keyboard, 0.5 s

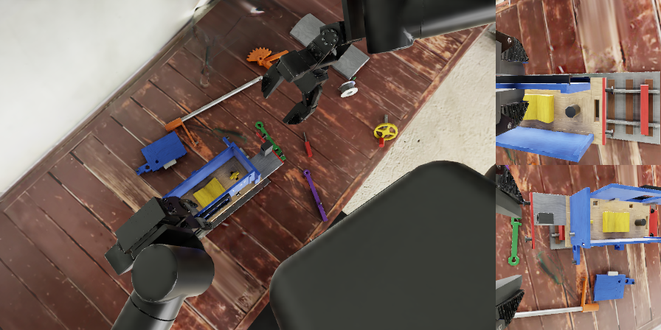R 67 747 354, -47 85 -25, -59 -9 80, 70. L -114 762 85, 20 97 16, -63 0 78, 15. Camera 953, 0 96 27, 100 0 0

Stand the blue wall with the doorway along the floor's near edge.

L> d6 f7 w5 x15
